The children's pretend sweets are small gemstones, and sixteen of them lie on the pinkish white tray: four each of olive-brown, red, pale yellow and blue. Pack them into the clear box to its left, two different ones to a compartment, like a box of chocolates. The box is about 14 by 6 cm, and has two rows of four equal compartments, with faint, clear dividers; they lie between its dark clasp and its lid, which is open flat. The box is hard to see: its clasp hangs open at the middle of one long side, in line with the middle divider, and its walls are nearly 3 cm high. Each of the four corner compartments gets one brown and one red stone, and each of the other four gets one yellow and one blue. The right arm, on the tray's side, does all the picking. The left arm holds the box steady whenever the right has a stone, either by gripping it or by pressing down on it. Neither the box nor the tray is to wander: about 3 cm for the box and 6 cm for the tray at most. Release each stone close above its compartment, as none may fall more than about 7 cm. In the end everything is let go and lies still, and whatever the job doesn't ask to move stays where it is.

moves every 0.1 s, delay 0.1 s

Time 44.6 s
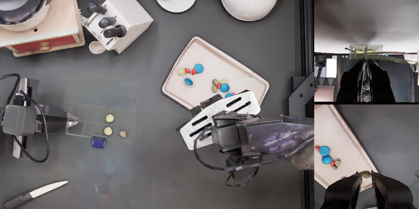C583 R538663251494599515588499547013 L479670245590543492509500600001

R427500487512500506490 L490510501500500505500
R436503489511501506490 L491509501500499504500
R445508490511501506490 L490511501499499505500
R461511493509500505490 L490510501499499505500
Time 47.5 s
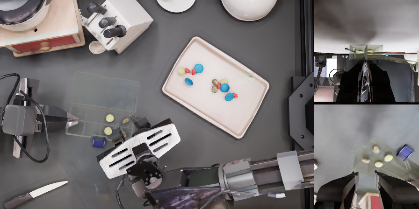C583 R503669245481591537589499546026 L479670245590543492509500600001

L490510502499499504500
L490510501500500505500
L491509501500500505500
R512496504499503499500 L490510501499499505500
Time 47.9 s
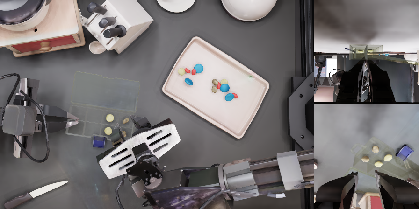C583 R503668245481591537589499546026 L479670245590543492509500600001

R522493508497505499500 L491510502499499504500
R538490513493512499500 L491510502499499504500
R549489518489518500500 L491509501500499504500
R560495524486523499500 L491509501500499504500
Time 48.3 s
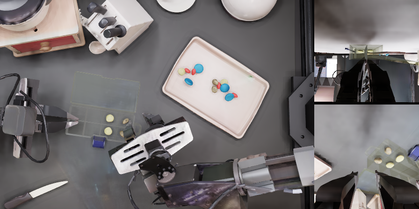C583 R512667246486593534592500539026 L479670245590543492509500600001

R566501526484526499500 L491509501499499504500
R564506524484527499500 L490510502499499505500
R559510520483528498500 L490510502499499505500
R545511514484527498500 L490511501499500505500
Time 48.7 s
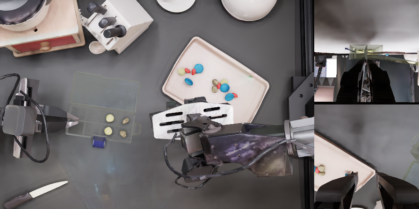C583 R533667255495598520599503510026 L479670245590543492509500600001

R534512509484526498500 L490510501500500504500
R523510506487521498500 L491510501500500504500
R518508504489517498500 L491509501499499504500
R511505501494510499500 L491509501499499504500
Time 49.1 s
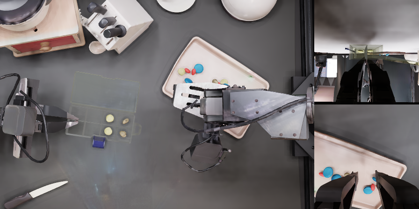C583 R543670258500600504598501482026 L479670245590543492509500600001

R506502500497505499500 L490510501499499505500
R504502499 L490510502500499505500
R504502499 L491510502500499504500
R504502500 L491510502499499504500
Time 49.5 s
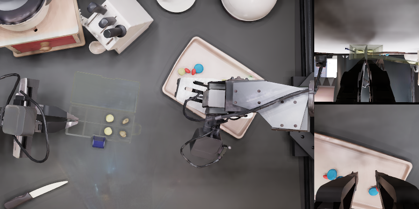C583 R545671258500600501597500477026 L479670245590543492509500600001

R504502500 L491510501499499504500
R504502500 L490510502499499505500
R503501500 L490510501500499505500
R504502500 L491509501500499504500
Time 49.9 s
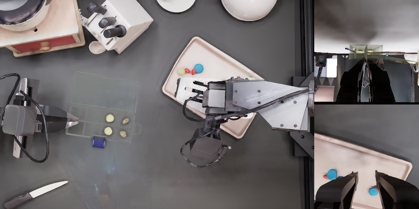C583 R545671258500600501597500477026 L479670245590543492509500600001

R504502500 L490510501499499505500
R504502500 L490511502499499505500
R504502500 L490510502499499504500
R504502500 L491510502500499504500
R503502500 L491509501500500504500
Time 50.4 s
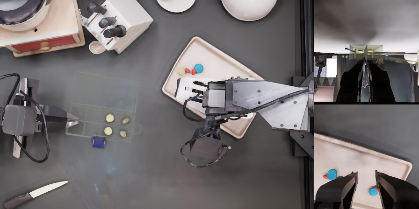C583 R545671258500600501597500477026 L479670245590543492509500600001

R504502500 L491510501499499505500
R504502500 L490510501499499505500
R503502500 L491510502499499504500
R504502500 L491510502500499504500
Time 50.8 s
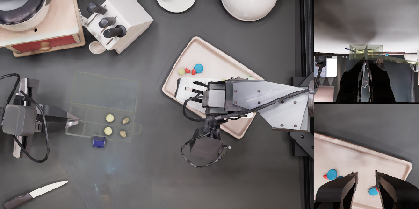C583 R545671258500600501597500476026 L479670245590543492509500600001

R504502500 L490510502500499505500
R502501500 L490510501499499505500
L491510502499499505500
L491510502500499504500
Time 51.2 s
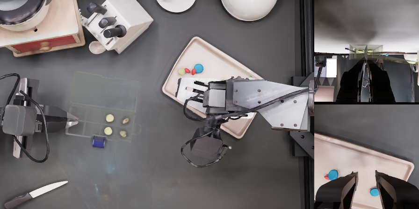C583 R545671258501600500597499476026 L479670245590543492509500600001

L491510502500499504500
R501501508500514500508 L491509501499499504500
R501501517499526500508 L491509501500500504500
R500503529499536500505 L490510502499499505500
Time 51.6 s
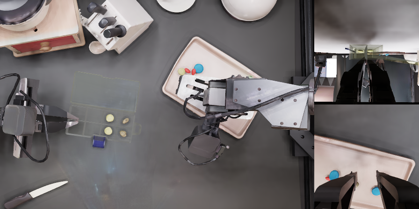C583 R546671259501600500594499466031 L479670245590543492509500600001

R498503537500541500500 L491510501499499505500
R498509536500542499500 L490510501499500505500
R497513532500540499500 L491510501500500504500
R497516519500527500500 L491510501500500504500
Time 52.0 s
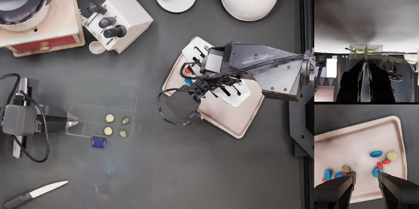C583 R547673271502600499565498424034 L479670245590543492509500600000

R496516510500515501500 L491510501499499504500
R496514503500506501500 L491509501499499504500
R497512500 L491509501499499504500
R499509499 L491510502500499505500
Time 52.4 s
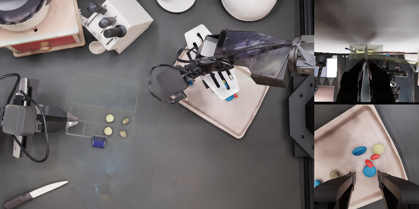C583 R546677274501600499549499413034 L479670245590543492509500600000

R499508500 L491510502500499505500
R499508500 L490510502499499505500
R499508500 L491510502499499504500
R499508500 L490511502500499505500
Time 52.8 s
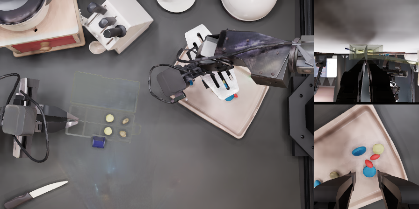C583 R546677274500600499549499413034 L479670245590543492509500600000

R499508500 L491510500500499505500
R499508500 L491510501499499504500
R499508500 L491510502499499504500
R499508500 L491509502500499504500
R499508499 L491510501500499505500
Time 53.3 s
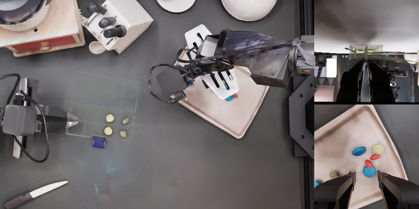C583 R546677274500600499549499413034 L479670245590543492509500600000

R499508500 L490510501499500505500
R499508500 L490510501500500505500
R499508500 L491509502500499504500
R499508500 L491510501500499504500
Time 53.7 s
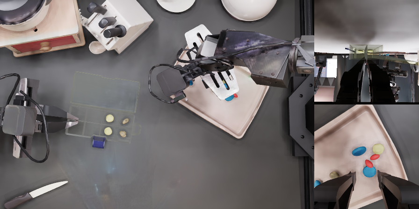C583 R546677274500600499549499413034 L479670245590543492509500600000

R499508500 L491510502499499504500
R500509500 L490510502499499505500
R499508500 L491509502500499504500
R497506500 L491510501500500504500
R496503500 L491510501499499504500
R494504500 L491510502499499505500
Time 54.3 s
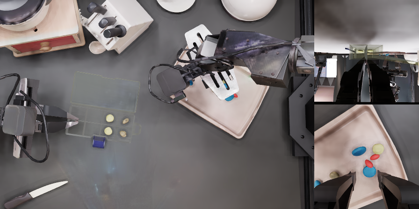C583 R546677274500600499549499413034 L479670245590543492509500600000

R493506500 L490510501500499505500
R493508499 L490510501500499505500
R494509500 L491510501499500504500
R494508500 L491510502499500504500
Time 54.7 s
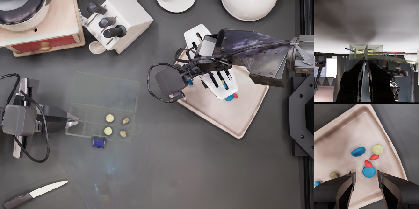C583 R546677274501600499548498412034 L479670245590543492509500600000

R495508500 L491509501500500504500
R494508500 L491510501500499505500
R495508500 L491509502500499504500
R494508500 L491510502499499505500
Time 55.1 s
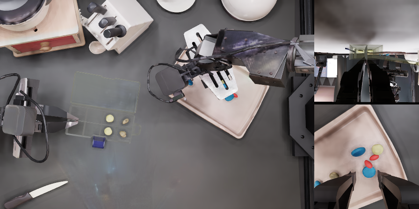C583 R546677274501600499548498412034 L479670245590543491509500600000

R495508500 L491510502499499504500
R495508499 L491510502500499504500
R494508500 L491509501500499504500
R494508499 L490510501499499505500
R494508500 L491510502500499505500
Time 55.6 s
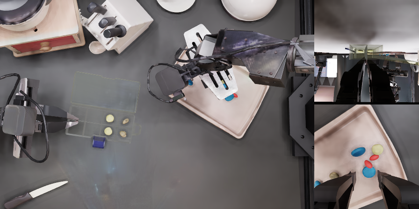C583 R546677274501600499548498412034 L479670245590543492509500600000

R495508500 L491510502500499505500
R495508500 L490510502499499505500
R495508499 L491510502499499504500
R495508500500499500467 L491510502500499504500
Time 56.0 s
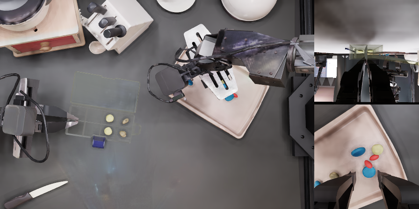C583 R546677274501600499548498412034 L479670245590543492509500600000

R495509500500499500467 L491510501500499504500
R497508496499499499480 L490511501500499505500
R498508494499498499483 L491510502499499504500
R498508494499498499483 L491510502500499504500
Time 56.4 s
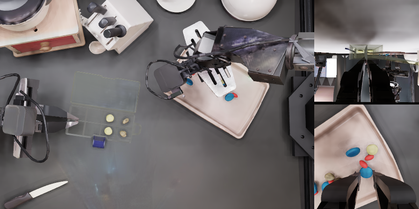C583 R545677276500600500547500412018 L479670245590543492509500600000

R498508495499498499483 L491509501500500504500
R498501494 L490510501499500505500
R497493494 L490510502500499505500
R494483491 L490510501500499505500
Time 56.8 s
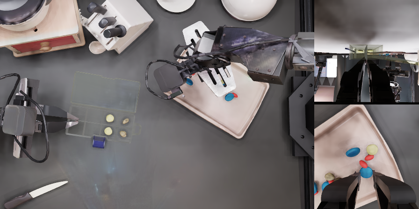C583 R545677276501600499547499412018 L479670245590543492509500600000

R489472490 L490510501499499505500
R475465484504489501490 L490510502499499504500
R465465476506480500490 L491510502500499504500
R455474468509471500490 L490510502500499505500
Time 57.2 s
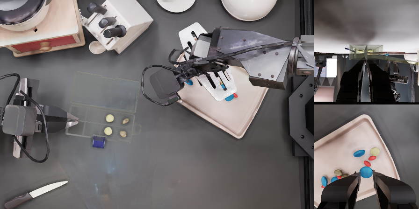C583 R541669272503600500553499415018 L479670245590543492509500600000

R452486464510466498490 L491510501499499505500
R450494464512462498490 L491510502499499504500
R450496464512460497490 L490511502499499505500
R449496464513459498490 L491509501500499504500
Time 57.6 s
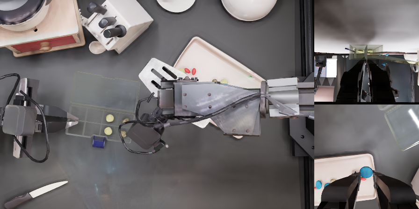C583 R525664261503599513582505444018 L479670245590543492509500600000

R449496464513458497490 L491509501500499504500
R449496463513458498490 L490510502499499505500
R449495462513459498490 L490510501499500505500
R455500468512462498490 L490510501500500504500
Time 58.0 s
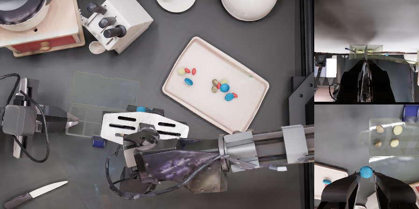C583 R508664249497596528600506492018 L479670245590543492509500600000

R462504472512463498490 L491510501500499504500
R472507479510467499490 L490510501499499505500
R478507484509470500490 L491510502500499505500
R484504489506482501490 L491510502499499505500
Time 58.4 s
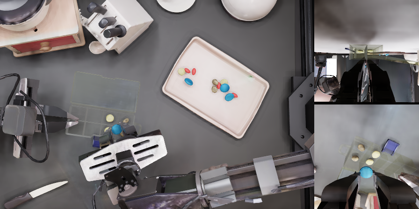C583 R497666241487592536594500535018 L479670245590543492509500600000

R490505491503491501490 L491510501499500504500
R494502493501496501490 L491510502500499504500
R494498495501497501490 L491510502500499504500
R495496496 L490510501499499505500
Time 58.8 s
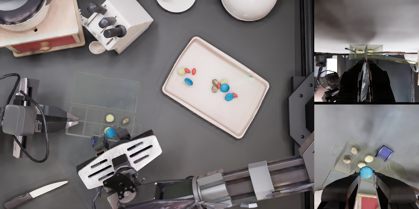C583 R495669240483591537590498544018 L479670245590543492509500600000

R495496495 L491510502499499505500
R496496495 L491510501500499505500
R496495495 L491510501500499504500
R496496495 L490511501499499505500
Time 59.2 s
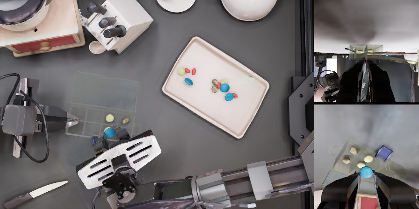C583 R495669240483591537590498544018 L479670245590543492509500600000

R496496495 L491510502499499504500
R496496495 L490510501499500505500
R496496495 L491510501500500504500
R496495494 L491510501500500505500
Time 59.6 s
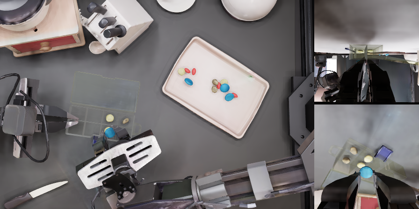C583 R495669240483591537590498544018 L479670245590543492509500600000

R496496495 L491510501499499504500
R496495495 L490510501499499505500
R496495495 L491510500499499504500
R495495495 L491510502500499504500
R497497495 L491510502500499504500
R498498498 L491509502500499504500
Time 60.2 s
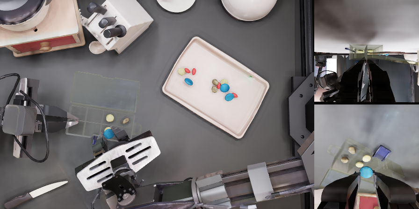C583 R494668239482591538589499545018 L479670245590543492509500600000

L490510501500499505500
R499499499 L491510501500499505500
L490510501500500505500
L491510501499500504500
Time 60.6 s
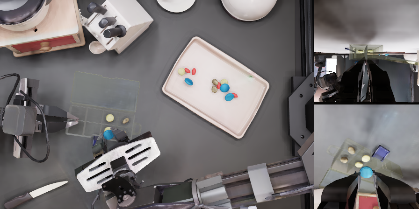C583 R494668239482591538589499545018 L479670245590543492509500600000

L491510501500500504500
R499499499 L490510501500500505500
R499499498 L491509501499499504500
L490510501499500505500
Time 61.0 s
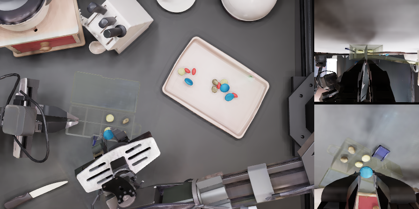C583 R494668239482591538589499546018 L479670245590543492509500600000

L491510501499499504500
L491510501500499504500
L491510501500499505500
L491510502499499505500
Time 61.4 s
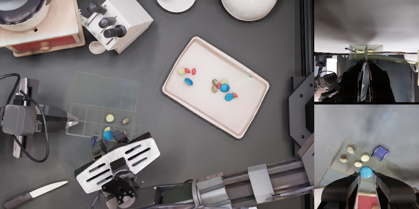C583 R494668238482591538589499546018 L479670245590543492509500600000

L491510501499499505500
L491510501500500504500
L491510501500500504500
R501500501500500500514 L491509501499499504500
R501500500500500500510 L490510501499499505500
